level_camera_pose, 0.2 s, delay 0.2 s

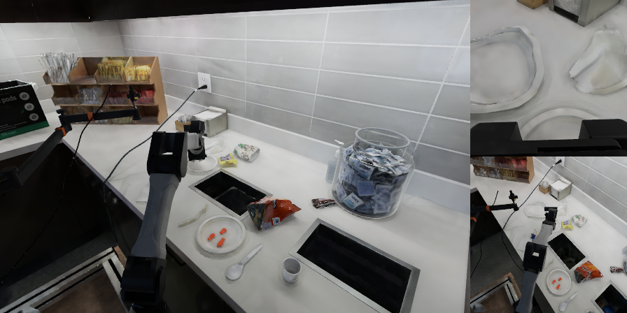R -189 556 945, -18 60 78, 98 3 21, 21. Camera 575, -1 49 87, 100 2 0
R453639486482560578598503521021

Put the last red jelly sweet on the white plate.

R454643488483560578598501521021
